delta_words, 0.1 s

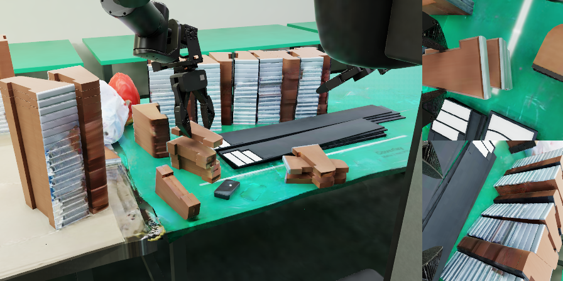R 333 355 1196, -65 60 47, 59 0 81, 92. L -38 410 994, 16 97 -18, 73 0 68, 56. Camera 524, 0 40 92, 100 1 0

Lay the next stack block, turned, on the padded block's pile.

R tipaway 0 close 1 L right 35 near 1 ccw 5 close 16
